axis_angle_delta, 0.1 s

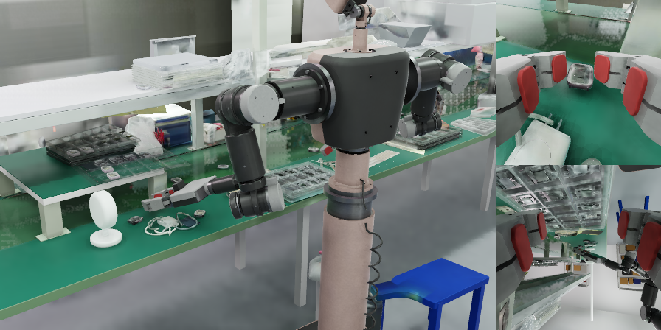R 380 -291 119, 16 79 -59, -98 20 -1, 105. L 555 410 47, 83 41 -37, 44 -90 0, 33. Base. Camera -1149 1215 860, 76 -55 -34, -58 -81 0

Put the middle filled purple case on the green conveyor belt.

right position: 0.0 0.0 0.0; rotation: 0.84 0.05 0.54 0.1; gripper: 10.5
left position: -0.1 -0.5 0.0; rotation: -0.26 0.18 -0.95 0.6; gripper: 3.2
base: 0.0 0.0 0.0
